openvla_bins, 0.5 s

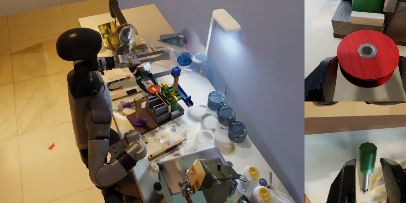R -77 181 1184, -5 31 95, -41 -87 27, 23. L 1 -60 1382, 58 80 -16, -77 48 -42, 54. Camera 1028, 0 -67 -75

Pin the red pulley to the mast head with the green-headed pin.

128 129 130 129 129 126 0 128 128 128 128 128 128 40
